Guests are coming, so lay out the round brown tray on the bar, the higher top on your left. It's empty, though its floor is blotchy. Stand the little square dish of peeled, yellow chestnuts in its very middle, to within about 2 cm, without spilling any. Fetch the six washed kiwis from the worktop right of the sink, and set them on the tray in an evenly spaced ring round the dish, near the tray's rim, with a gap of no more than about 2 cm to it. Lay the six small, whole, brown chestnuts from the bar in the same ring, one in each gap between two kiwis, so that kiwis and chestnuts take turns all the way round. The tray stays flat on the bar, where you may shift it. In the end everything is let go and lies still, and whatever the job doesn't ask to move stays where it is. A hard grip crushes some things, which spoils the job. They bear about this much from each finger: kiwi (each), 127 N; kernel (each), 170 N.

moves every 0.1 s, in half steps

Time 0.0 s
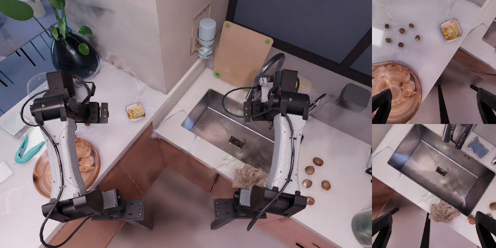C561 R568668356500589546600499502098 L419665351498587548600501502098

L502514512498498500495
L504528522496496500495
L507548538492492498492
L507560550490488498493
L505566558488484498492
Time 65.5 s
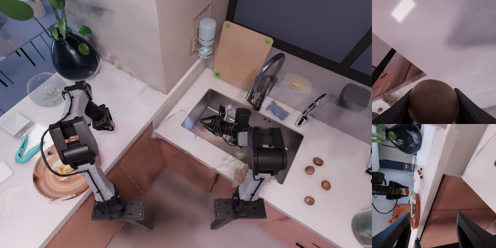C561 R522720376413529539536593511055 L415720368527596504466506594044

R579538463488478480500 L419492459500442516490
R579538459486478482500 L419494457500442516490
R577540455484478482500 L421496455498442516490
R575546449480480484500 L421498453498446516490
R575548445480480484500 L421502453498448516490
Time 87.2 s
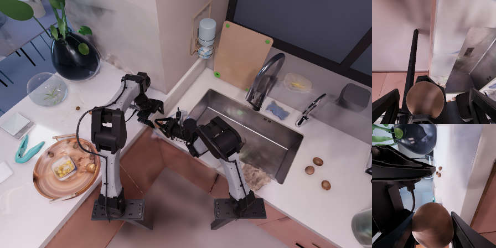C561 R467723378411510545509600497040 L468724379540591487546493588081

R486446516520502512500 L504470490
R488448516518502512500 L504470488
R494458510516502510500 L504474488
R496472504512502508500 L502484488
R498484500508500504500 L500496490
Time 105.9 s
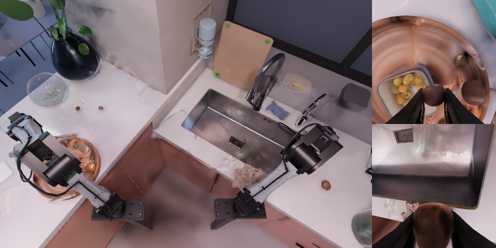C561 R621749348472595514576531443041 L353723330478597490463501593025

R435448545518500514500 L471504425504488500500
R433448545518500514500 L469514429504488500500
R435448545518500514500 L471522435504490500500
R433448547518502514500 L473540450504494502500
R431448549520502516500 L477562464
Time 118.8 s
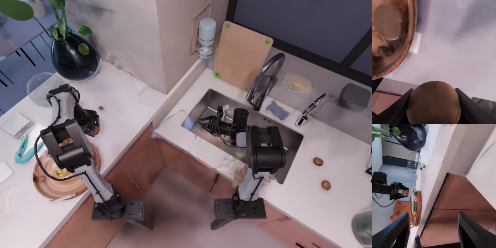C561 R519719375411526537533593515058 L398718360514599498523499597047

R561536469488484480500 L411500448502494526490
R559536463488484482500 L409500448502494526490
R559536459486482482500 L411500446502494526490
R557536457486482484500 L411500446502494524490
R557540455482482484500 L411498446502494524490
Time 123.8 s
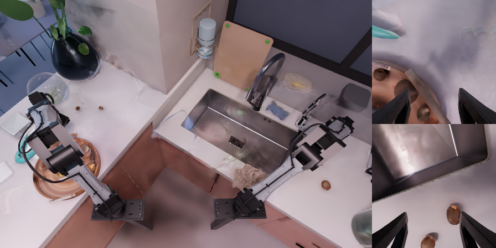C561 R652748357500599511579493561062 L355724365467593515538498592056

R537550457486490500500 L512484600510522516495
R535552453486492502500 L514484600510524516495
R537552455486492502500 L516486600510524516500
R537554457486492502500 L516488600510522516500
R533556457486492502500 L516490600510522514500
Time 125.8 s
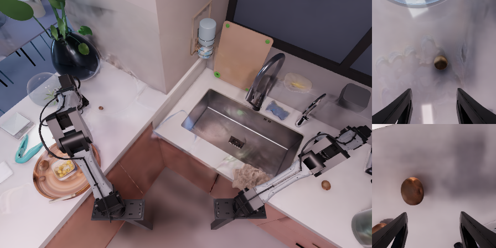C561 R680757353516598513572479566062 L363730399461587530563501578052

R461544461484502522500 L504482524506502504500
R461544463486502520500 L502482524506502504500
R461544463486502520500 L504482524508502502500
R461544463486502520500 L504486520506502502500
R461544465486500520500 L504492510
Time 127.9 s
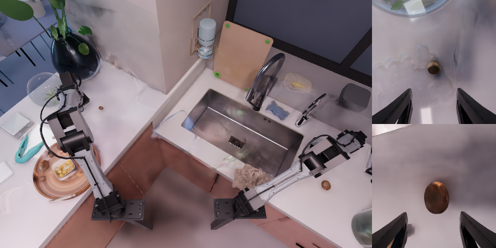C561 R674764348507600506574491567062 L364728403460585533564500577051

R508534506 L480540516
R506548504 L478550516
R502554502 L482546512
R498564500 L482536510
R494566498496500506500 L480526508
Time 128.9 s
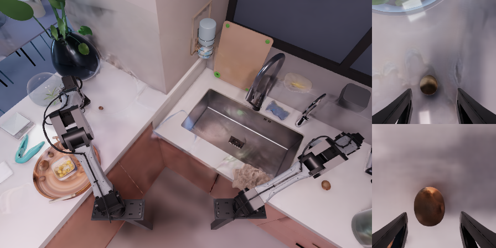C561 R677770349509599507574489567062 L360738407460585534563499577051

R496550498 L486524502
R496550498 L486522502
R496544498 L488518500
R494538498 L490512500
R494534498498500504495 L492510498498502500495
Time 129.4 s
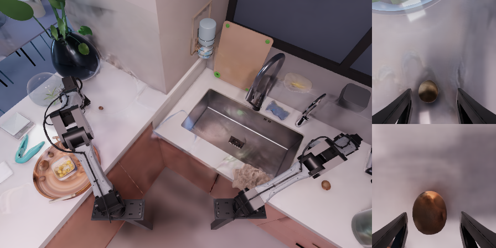C561 R677772349509599507574489567062 L359740408460585534563499577051

R494534498498500504495 L494510498498502500495
R494534498498500504492 L494510496498502500492
R492530496498500504492 L494510496498502500492
R494520496498500502492 L494510496498502500492
R498506500500500500492 L496508496498500498492
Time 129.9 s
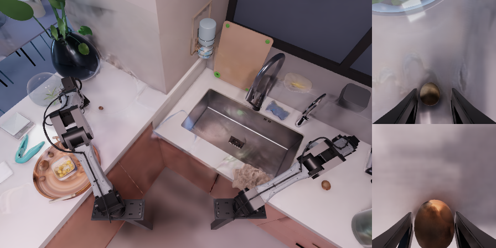C561 R676777349507600506574490567048 L358741408460585534564499577037

R500500500500500500492 L500506498498500498492
R498500500500500500492 L502500500500500500492
R496500498500500502492 L502498500500500500492
R498500498500500502492 L502498498500500500492
R496500498500500502492 L502498498500500500492
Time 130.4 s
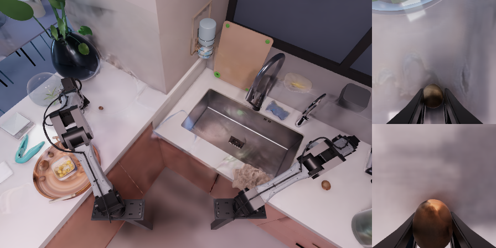C561 R677777349508599506574490567037 L358742408460585534564499577023

R496500498500500502492 L502498498500500500492
R496500498500500502495 L502498498500500500492
R496500498500500502495 L502498498500500500492
R496500500500500502506 L502498498500500500495
L502500498500500500506
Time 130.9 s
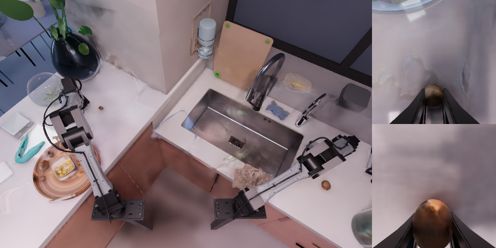C561 R677777349508599506574490567036 L358742408460585534564499577020

hold
hold
hold
L502500496
L504500496
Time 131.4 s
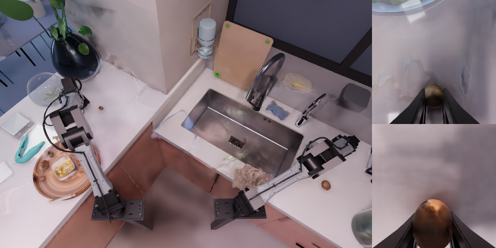C561 R677777349508600506574490567036 L358742408460585535564499577020

L504500496
L504500496
L502500496
L502500496
L502500496
L502500496
L502500496
hold
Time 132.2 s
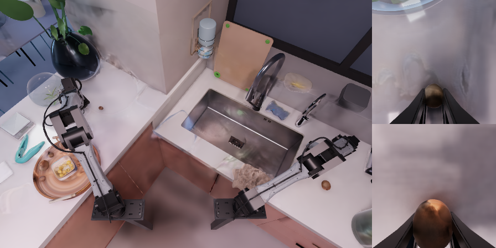C561 R676777349507600506574491567036 L358742408460585534564499577020

hold
hold
hold
R500490498 L506488496
R500480498 L512474490
R498466496 L520454482
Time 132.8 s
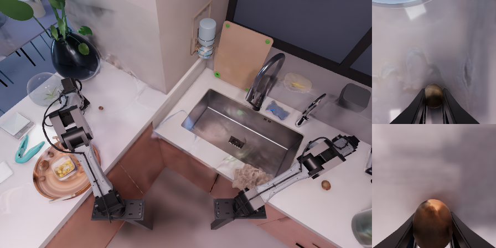C561 R676777349506600506574491567036 L359742405461587532564500577020

R496452496 L524434480502500502500
R486424496 L527408465500508500500
R486394498502502498500 L533390449498516500500
R488382506504504496500 L529402435496520498500
R490382514504504496500 L523426430492524496500
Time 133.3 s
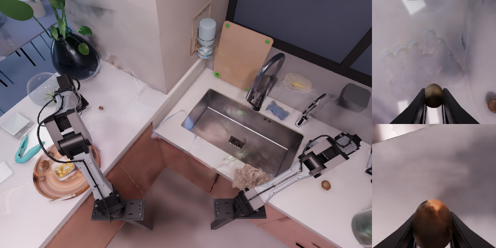C561 R671768346501600504575496566036 L367726394465589530569502573020

R480398514504506498500 L515450430490524496500
R462420515502506504500 L507474424488524494500
R450430517502506506500 L505482420488526494500
R450432519502506506500 L503480424488528494500
R450432521502508504500 L499478426490530494500
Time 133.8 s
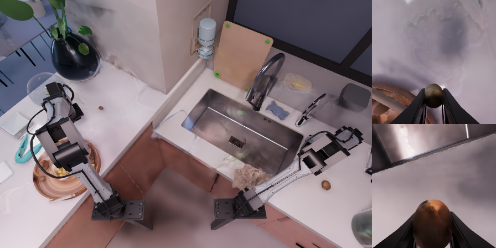C561 R662758347494600503577503564036 L369722376474594523578506563020

R450434523504508504500 L497482426490532494500
R450438521504508504500 L499488424490532494500
R448442521504508506500 L499490424488534494500
R446448523502510506500 L499490424488534492500
R444450523502510506500 L497490426488534492500
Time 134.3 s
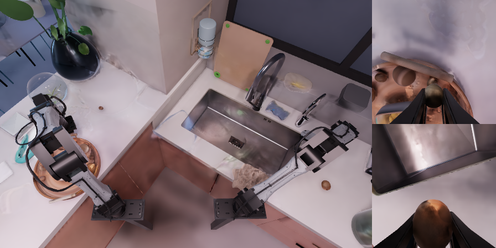C561 R650753350486599502579510560036 L368721358483597516587507549020

R440452523502510508500 L499492422488534492500
R440452523504510508500 L501492420486536492500
R442452523504510508500 L501492420486536492500
R440454523504510508500 L501492420488536492500
R438456523504510510500 L500494418488536492500
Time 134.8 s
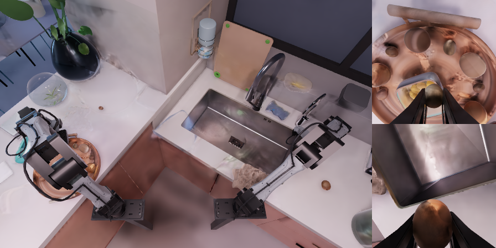C561 R638750353477597502581518556036 L368721340491599507594506532020

R438456523504512510500 L500494418488534492500
R438458523504512512500 L498496418488534492500
R436456523504512512500 L498498418488534492500
R436458523504512512500 L498498416486534494500
R434458521504512512500 L496502414486532494500
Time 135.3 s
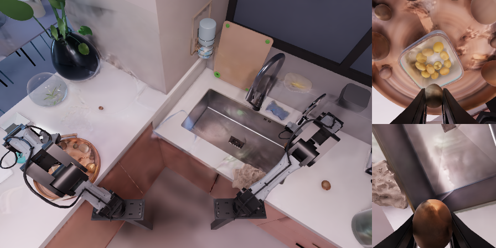C561 R625747356467594502581528551036 L368721322498600499599502516020

R434458521504512512500 L496506414486530496500
R434458521504512514500 L494510414486528496500
R432458523504512514500 L494524418488528496500
R432458523504512516500 L491534422488526496500
R432460521502512516500 L489540430490526498500
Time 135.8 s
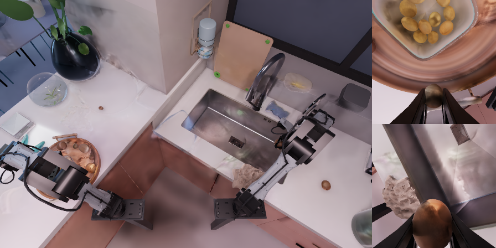C561 R613744359457590503581537546036 L370725304505599489600496504020

R432458523504512516500 L483554454494520504500
R432460521504512516500 L480566474498514506500
R430458521504512516500 L476566490502510508500
R430458521504514516500 L472560497504506508500
R430460521504514518500 L472552501502504508500
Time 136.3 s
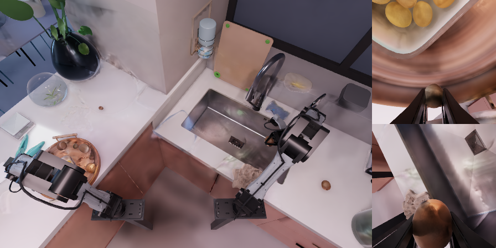C561 R600741361447585505579547540036 L371736298504599487600495497020

R430460523504514518500 L474544502502502506500
R432460523504514518500 L478530504502502506500
R430460523504512518500 L480520502
R430460523504512518500 L484512502
R430460523506514518500 L486510500
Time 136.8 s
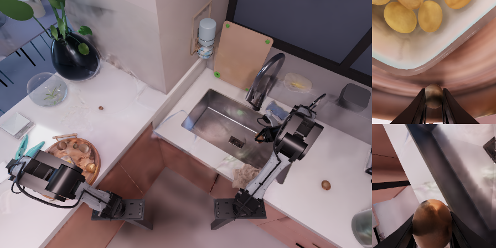C561 R587738364437577506574558533036 L369739299502599488600498496020

R430460523506514518500 L488510500
R432462525508514518500 L490510500
R437464529508514518500 L492508500500500500514
R436466527510514518500 L494504502500500500512
R434466527510514518500 L494490502500500500508
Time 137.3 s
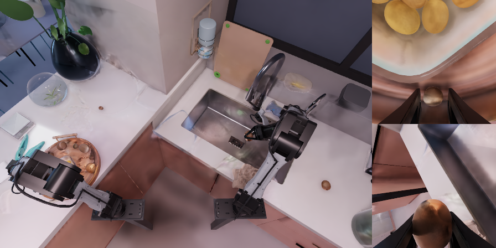C561 R573736366428569508568568526036 L368741299502599488600498496032

R434464527510514516500 L496478504
R435464529512514516500 L496460506
R435464529512516518500 L498444508
R434464527512516518500 L510426518500494500500
R432464527512516520500 L523410528498490500500
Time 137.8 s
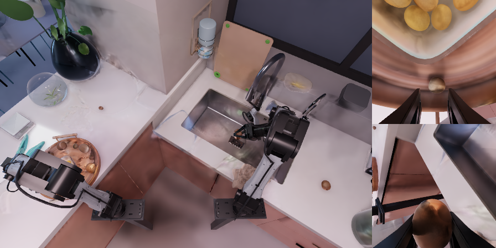C561 R560733367421560512561577520036 L367735300502599488600497496032

R437466529512514518500 L531408531498486498500
R436466527512514518500 L549420541496482496506
R437466529514514518500 L563434545496476494506
R438464527514514520500 L573444549494474494500
R436462527514514520500 L575452551494470494505
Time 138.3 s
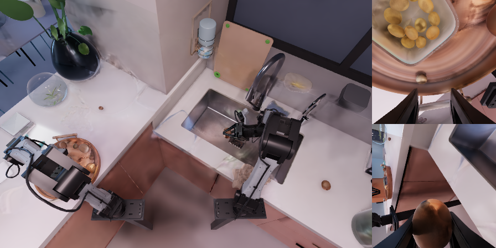C561 R547731367416551517553583514036 L375724309505599485600496502039

R437462529514516520500 L575458555496468496505
R436462527516514520500 L575464555496466496500
R437462529516514520500 L577468559498464496506
R439460531518514520500 L575468561498462496506
R439458531518514520500 L575472559498460496500
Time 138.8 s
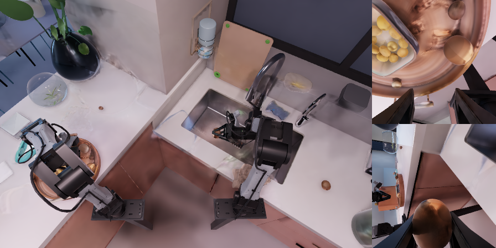C561 R534730367412543522545589506036 L388720321508598482599494515047

R437456533520514520500 L577476559498460494505
R437452537522512522500 L579482559496458492505
R439450537522512522500 L577484559494458492500
R439444539524512522500 L577486559492458490505
R437438537526512522500 L579484559492458492505
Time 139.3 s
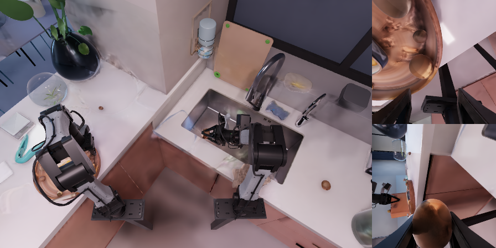C561 R521730366410534527535594499036 L400718334513597482594493532055

R437434537528512519500 L579484557492458490500
R437436537528514517500 L579484557492458490505
R439440539526516518500 L579484557492458490505
R441446535524516518500 L579484557492458490500
R441448533524518518500 L581484557492460490505
